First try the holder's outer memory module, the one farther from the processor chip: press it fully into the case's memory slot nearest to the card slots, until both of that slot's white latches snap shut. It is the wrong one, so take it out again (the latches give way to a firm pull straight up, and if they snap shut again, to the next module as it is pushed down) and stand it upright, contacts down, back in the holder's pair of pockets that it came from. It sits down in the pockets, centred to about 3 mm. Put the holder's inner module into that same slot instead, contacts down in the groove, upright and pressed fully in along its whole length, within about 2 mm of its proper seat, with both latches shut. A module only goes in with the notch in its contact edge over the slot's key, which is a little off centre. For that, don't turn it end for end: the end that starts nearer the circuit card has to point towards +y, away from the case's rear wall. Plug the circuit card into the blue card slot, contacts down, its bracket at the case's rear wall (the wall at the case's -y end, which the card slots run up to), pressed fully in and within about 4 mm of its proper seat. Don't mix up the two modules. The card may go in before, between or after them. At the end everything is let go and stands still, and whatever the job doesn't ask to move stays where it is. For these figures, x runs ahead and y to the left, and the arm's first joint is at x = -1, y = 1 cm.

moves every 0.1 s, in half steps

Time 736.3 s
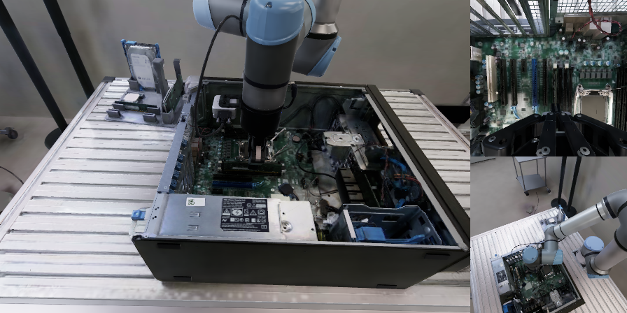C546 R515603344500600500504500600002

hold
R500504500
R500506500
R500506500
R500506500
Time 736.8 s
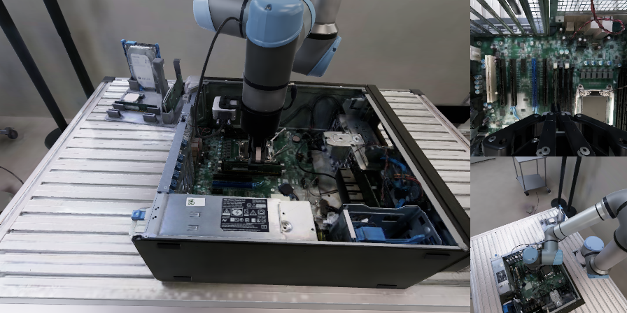C546 R515604344500600500504500600002

R500506500
R500506500
R500504500
hold
R500502500
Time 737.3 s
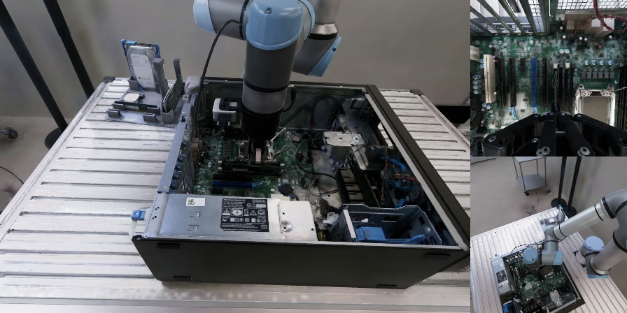C546 R515605344500600500504500600002

hold
R500502500
hold
R500502500
hold
R500502500
hold
R501502502
R501502502
hold
R500500500
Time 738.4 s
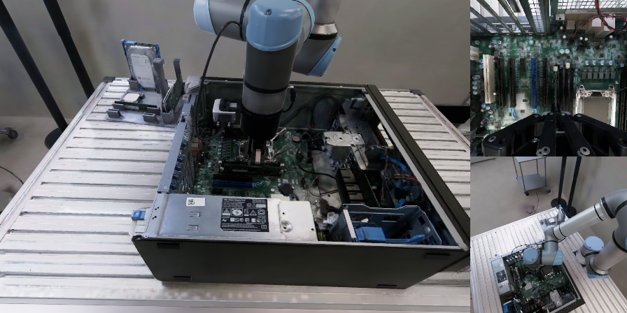C546 R515605344500600499504501600002

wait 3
R500498500
R500498500
R500496500
R500494500
R500492500
R499490498
R499492498
R499492498
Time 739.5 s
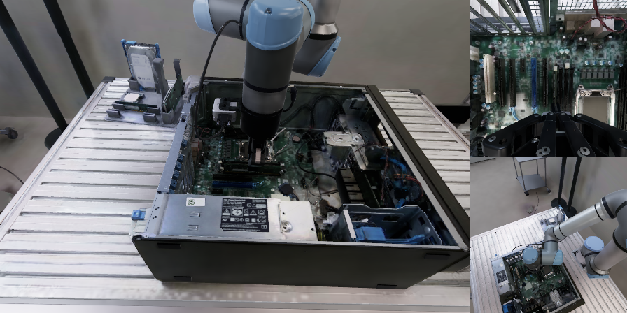C546 R515605344500600500504500600002

R499494498
R499494498
R499496498
R499496498
R499496498
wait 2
